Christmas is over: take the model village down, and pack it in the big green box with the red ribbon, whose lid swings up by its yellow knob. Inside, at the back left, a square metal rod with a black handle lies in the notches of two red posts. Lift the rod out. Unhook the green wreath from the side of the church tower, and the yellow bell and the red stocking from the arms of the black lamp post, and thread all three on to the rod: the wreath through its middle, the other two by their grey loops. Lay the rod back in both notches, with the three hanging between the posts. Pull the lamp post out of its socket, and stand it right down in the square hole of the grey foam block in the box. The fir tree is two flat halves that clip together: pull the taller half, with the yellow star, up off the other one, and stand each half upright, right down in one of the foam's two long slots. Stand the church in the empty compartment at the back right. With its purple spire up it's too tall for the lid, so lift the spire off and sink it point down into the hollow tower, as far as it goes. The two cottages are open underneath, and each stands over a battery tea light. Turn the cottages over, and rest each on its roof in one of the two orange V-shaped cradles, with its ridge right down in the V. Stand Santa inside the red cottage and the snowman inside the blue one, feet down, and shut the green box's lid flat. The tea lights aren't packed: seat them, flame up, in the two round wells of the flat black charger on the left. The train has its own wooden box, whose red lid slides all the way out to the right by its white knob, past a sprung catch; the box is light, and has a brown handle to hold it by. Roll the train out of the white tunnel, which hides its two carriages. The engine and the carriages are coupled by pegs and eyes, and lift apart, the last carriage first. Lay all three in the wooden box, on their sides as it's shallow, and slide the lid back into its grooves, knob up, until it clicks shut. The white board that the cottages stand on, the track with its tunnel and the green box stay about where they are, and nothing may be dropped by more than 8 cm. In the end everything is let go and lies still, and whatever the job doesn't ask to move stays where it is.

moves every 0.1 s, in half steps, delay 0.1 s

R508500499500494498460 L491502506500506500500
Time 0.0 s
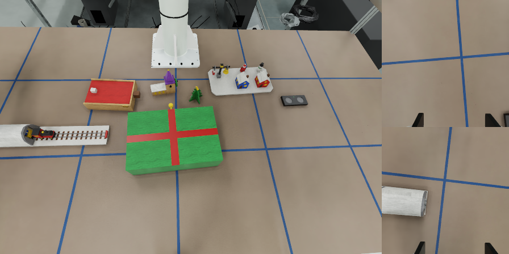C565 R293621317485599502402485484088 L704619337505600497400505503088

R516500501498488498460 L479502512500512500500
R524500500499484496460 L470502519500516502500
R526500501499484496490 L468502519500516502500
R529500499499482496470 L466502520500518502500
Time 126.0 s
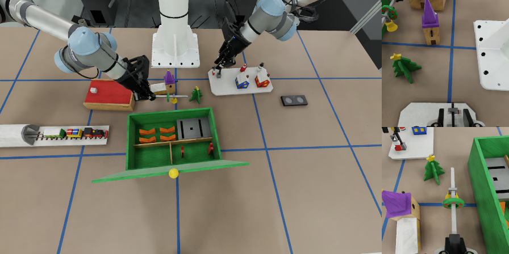C565 R468653353547588502505500400017 L539654404450587495488500599032

L492510499
L492508499
L492508499
L492508499
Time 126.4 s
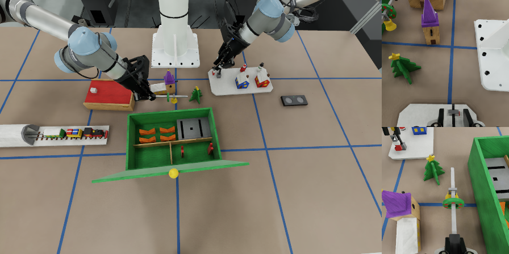C565 R468653353547588502505500400017 L539655404450587495488500599032

L494506499
L494506499
L494506499
L494506501
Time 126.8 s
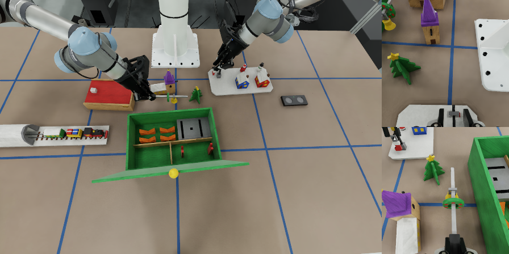C565 R468653353547588502505500400017 L538656404450587495488500599032

L494506501
L492506501
L492506499
L492506499
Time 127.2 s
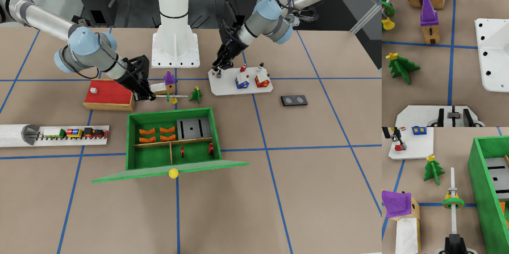C565 R468653353547588502505500400017 L538657404450587495488500599032

L494504499
L496502499
L496500499500502500468
L498500500500502500468
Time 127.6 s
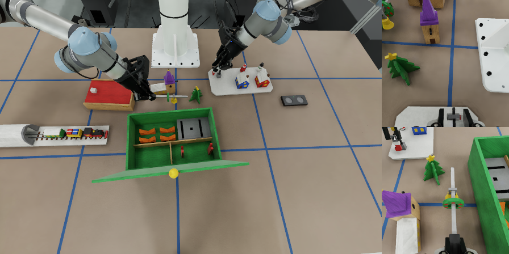C565 R468653353547588502505500400017 L537658404450587495488500599032

L498500500500502500468
hold
L500500498500500500477
L500500498500500500484
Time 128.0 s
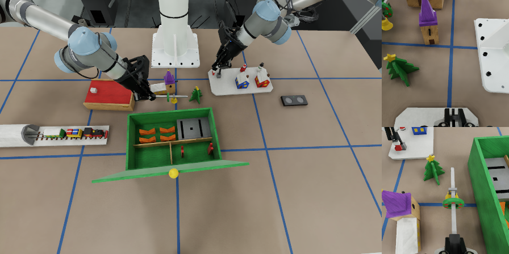C565 R468653353547588502505500400017 L537658404450587495489500599016

L500500498500500500484
L500500500500500500484
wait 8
L500492500
L500482500
L500482500
L500484498
L489490496
